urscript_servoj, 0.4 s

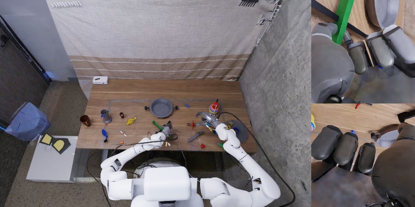R joints -88 -71 24 -129 5 -21 22, 491 -256 209, 8 45 -89, -96 29 6, 58, tips -56 -131 234, -55 -198 235, -22 -142 136, 2 -144 130, 17 -149 127. L joints 31 33 58 -115 96 -19 -44, 491 -8 36, 52 49 -70, 70 -71 2, 8, tips -67 161 210, -66 177 213, -40 150 120, -16 154 117, 1 158 112. Camera -108 40 1402, 54 1 -84, -1 -100 -2
servoj([-1.5311, -1.2444, 0.4245, -2.2431, 0.0907, -0.3745, 0.3862]) # right
rq_move(100) # right
set_thumb([-0.056, -0.131, 0.234]) # right
set_index([-0.055, -0.198, 0.235]) # right
set_middle([-0.022, -0.142, 0.136]) # right
set_ring([0.002, -0.144, 0.130]) # right
set_little([0.017, -0.149, 0.127]) # right
servoj([0.5420, 0.5797, 1.0083, -2.0077, 1.6786, -0.3260, -0.7687]) # left
rq_move(235) # left
set_thumb([-0.067, 0.161, 0.210]) # left
set_index([-0.066, 0.177, 0.213]) # left
set_middle([-0.040, 0.150, 0.120]) # left
set_ring([-0.016, 0.154, 0.117]) # left
set_little([0.001, 0.158, 0.112]) # left

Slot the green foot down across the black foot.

rq_move(93) # right
servoj([0.5371, 0.5677, 1.0124, -1.9913, 1.6827, -0.3258, -0.7633]) # left
rq_move(255) # left
set_index([-0.066, 0.177, 0.212]) # left
